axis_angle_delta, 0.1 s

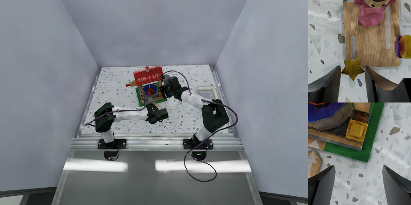R 355 -91 123, 63 39 -67, 54 -84 1, 59. L 190 28 83, 67 19 -72, 26 -97 -1, 28. Camera -208 -47 932, 51 5 -86, 1 -100 -5

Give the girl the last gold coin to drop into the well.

right position: 0.3 0.3 1.1; rotation: 0.54 -0.81 -0.23 1.9; gripper: 6.0
left position: -0.1 0.6 -0.5; rotation: 0.95 0.32 0.00 1.4; gripper: 5.0
